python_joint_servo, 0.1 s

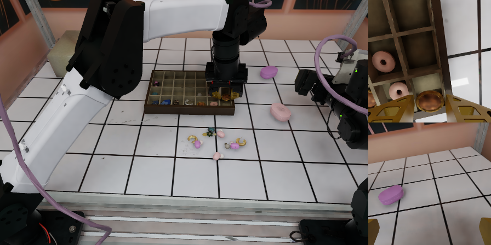R joints -5 90 12 65 2 7, 362 -337 101, 97 -11 -23, -13 -98 -11, 93. L joints -49 144 134 -69 -1 -40, 352 -91 52, 13 -13 -98, -16 -98 11, 24. Camera -151 4 468, 69 3 -72, 3 -100 -1
right.servo_j([-0.082, 1.563, 0.208, 1.134, 0.036, 0.127])
right.gripper.move(0.093)
left.servo_j([-0.857, 2.513, 2.334, -1.202, -0.011, -0.697])
left.gripper.move(0.024)

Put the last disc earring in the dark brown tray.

left.servo_j([-0.856, 2.525, 2.345, -1.211, -0.002, -0.696])
left.gripper.move(0.022)
